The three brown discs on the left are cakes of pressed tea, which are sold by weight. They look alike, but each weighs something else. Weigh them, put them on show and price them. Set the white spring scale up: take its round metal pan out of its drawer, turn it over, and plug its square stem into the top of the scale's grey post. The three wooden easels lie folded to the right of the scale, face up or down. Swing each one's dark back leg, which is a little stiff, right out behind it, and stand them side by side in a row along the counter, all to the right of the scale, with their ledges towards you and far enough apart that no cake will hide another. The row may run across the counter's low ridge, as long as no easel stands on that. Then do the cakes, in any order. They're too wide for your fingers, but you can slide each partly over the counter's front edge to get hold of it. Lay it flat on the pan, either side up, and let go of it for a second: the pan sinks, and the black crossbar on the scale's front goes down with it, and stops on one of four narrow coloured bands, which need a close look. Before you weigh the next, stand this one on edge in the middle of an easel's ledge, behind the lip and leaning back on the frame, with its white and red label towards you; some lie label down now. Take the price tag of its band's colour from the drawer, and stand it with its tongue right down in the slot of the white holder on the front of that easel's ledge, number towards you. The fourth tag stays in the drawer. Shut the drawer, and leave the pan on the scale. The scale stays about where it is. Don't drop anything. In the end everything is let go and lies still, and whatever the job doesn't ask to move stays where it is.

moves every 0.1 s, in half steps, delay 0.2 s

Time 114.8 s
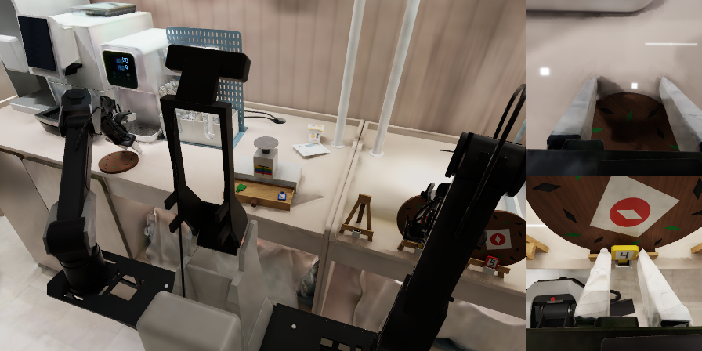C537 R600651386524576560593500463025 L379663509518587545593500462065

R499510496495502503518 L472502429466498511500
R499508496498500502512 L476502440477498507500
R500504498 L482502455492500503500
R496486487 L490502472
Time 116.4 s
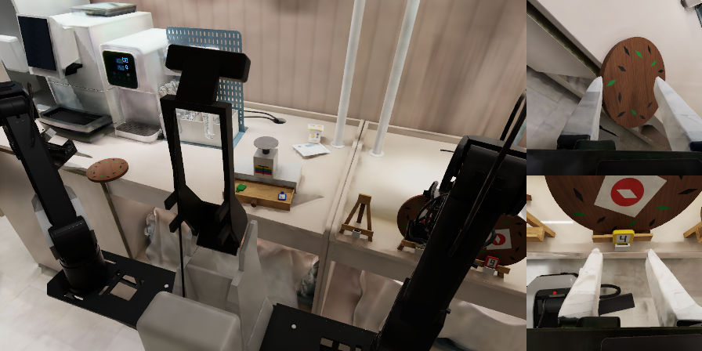C537 R597645379524577559593500463042 L350653474536564568570433526053

L548536459511474441500
L542524472508486461500
L535514481506492475500
L522508491502498488500
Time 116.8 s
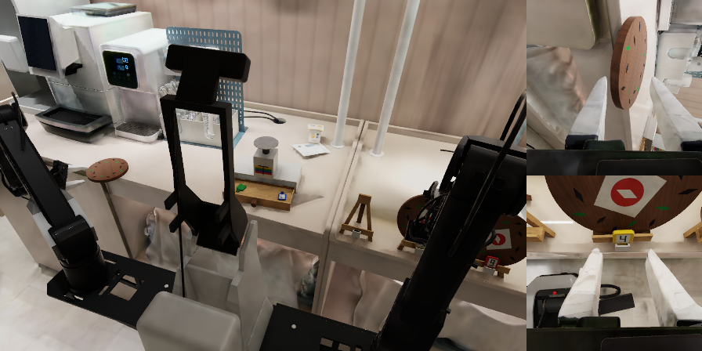C537 R597645379524577559593500463042 L355659465541539582525408531045

L510502497
L504498501
L504498501
L504498501
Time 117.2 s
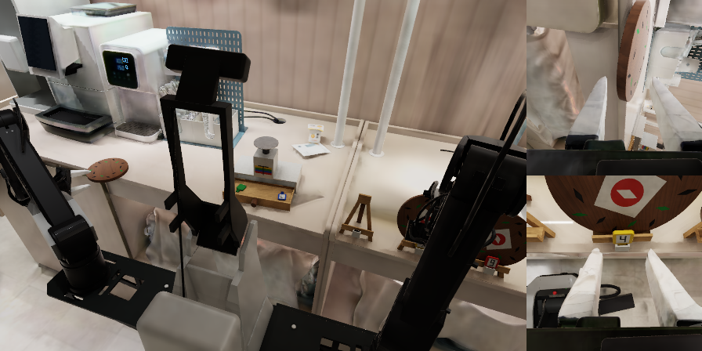C537 R597645379524577559593500463042 L358661463542535584516406531045

L504496501
hold
hold
L510506514
